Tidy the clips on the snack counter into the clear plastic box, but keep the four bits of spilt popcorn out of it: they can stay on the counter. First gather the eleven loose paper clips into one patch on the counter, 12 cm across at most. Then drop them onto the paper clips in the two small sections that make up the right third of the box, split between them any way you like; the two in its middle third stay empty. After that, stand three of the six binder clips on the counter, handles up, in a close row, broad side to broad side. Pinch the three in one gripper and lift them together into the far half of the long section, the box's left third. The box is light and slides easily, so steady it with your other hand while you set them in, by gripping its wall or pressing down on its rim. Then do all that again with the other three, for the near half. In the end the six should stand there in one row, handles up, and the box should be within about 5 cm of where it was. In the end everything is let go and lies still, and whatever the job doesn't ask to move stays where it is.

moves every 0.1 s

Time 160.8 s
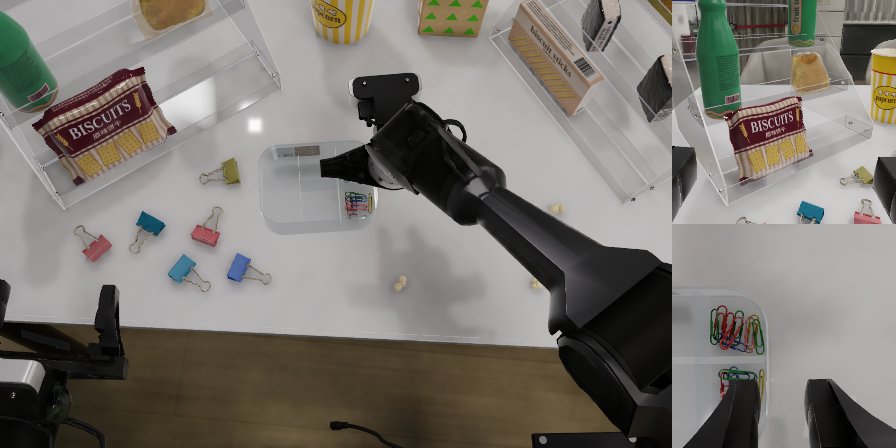C569 R515696339498594534600499508020 L430669298507503600600506493090

R511504490504500500500
R509504493
R507505495503500500500
R506505496503500500500
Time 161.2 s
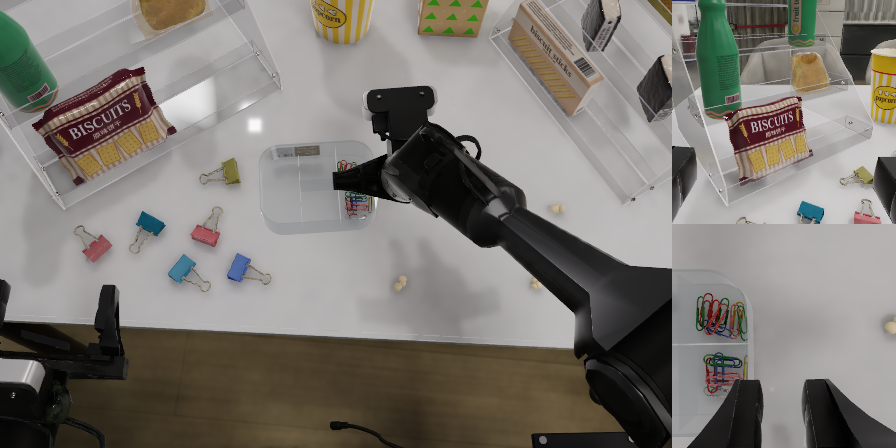C569 R518696337498593537600499507018 L430669298507503600600506493090

R506506495503499500500
R506506495503499500500
R506506495503499500500
R504506498
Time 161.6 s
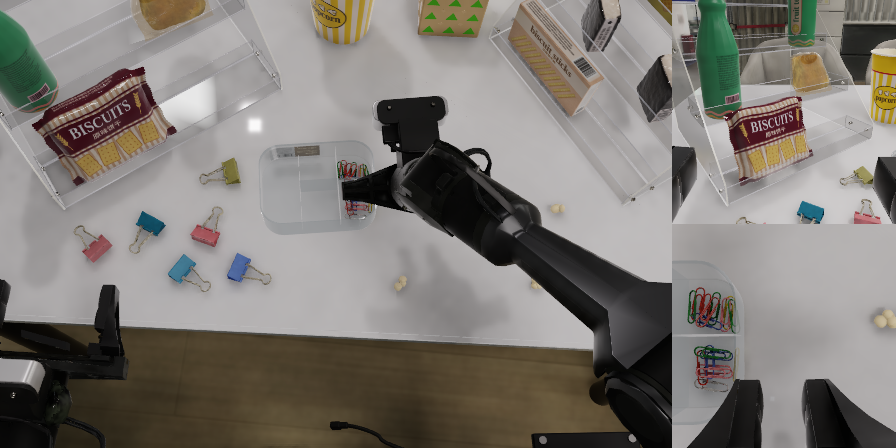C569 R520695334497591541600500508018 L430669298507503600600506493090

R501506500
R500507501
R500507501
R500508500
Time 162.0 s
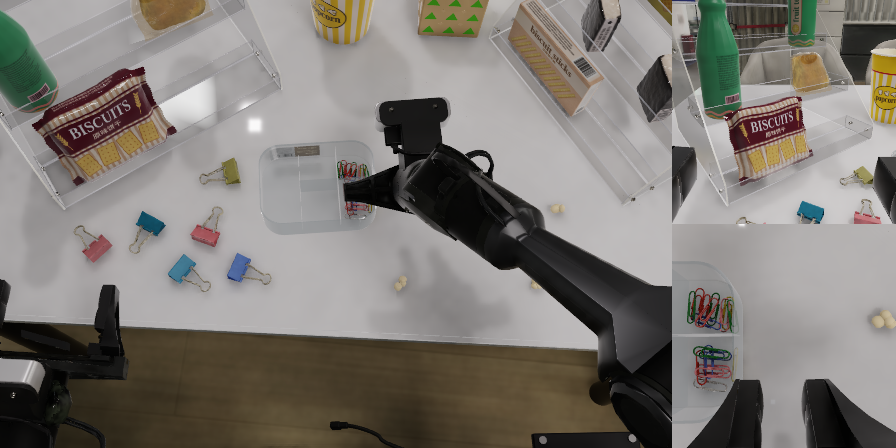C569 R520695334497591542600500508018 L430669298507503600600506493090

R499508500
R499507500
R500506500
R500505500
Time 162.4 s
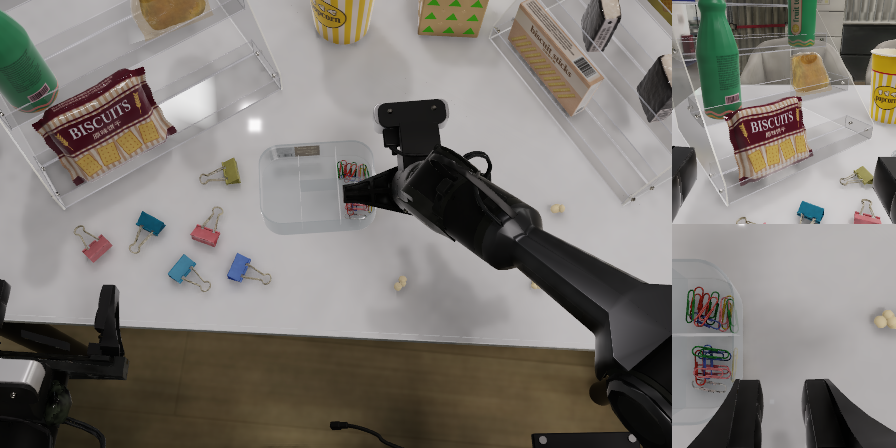C569 R520696334497591542600500508018 L430669298507503600600506493090

R500503500
hold
hold
hold
hold
